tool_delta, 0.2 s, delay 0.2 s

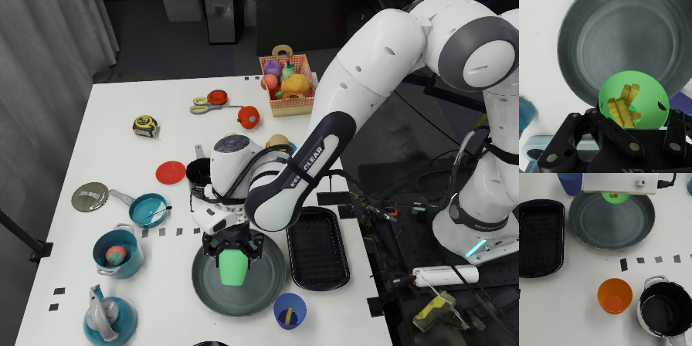R -60 861 393, -3 96 -30, 100 1 -7, 73. Camera 974, 0 78 62, 100 0 0

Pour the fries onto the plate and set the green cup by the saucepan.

R496499504501492501460
